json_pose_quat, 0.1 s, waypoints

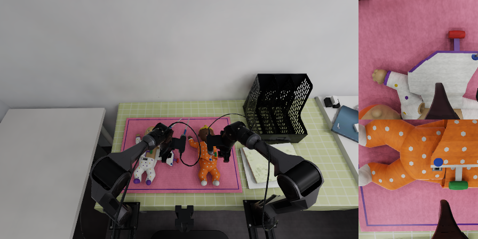R 249 -143 109, 2 10 -99, 100 -3 1, 36. L 260 107 89, 2 0 -100, -99 14 -2, 37. Camera -85 37 934, 53 1 -85, -2 -100 -2
{"right": {"position": [0.249, -0.143, 0.109], "rotation": [0.030, -0.716, -0.696, -0.040], "gripper": 0.036}, "left": {"position": [0.260, 0.107, 0.089], "rotation": [0.009, -0.655, 0.756, -0.008], "gripper": 0.037}}

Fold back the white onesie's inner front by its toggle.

{"right": {"position": [0.249, -0.143, 0.110], "rotation": [0.027, -0.715, -0.697, -0.041], "gripper": 0.037}, "left": {"position": [0.268, 0.147, 0.098], "rotation": [0.006, -0.653, 0.757, -0.006], "gripper": 0.038}}
